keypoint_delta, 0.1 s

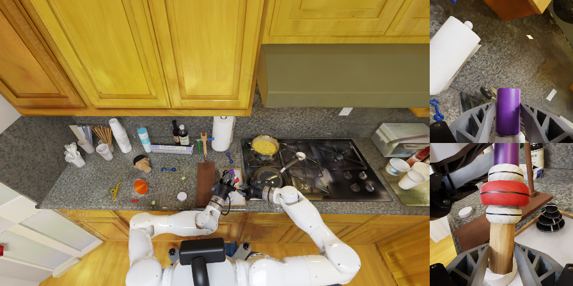R 126 989 542, -82 40 41, 53 27 80, 23. L 88 910 587, 48 -17 86, 69 -54 -49, 25. Camera 1111, -1 74 68, 100 1 0

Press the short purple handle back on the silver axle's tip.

R500498501511503520487491484 L499498500486518512521490487
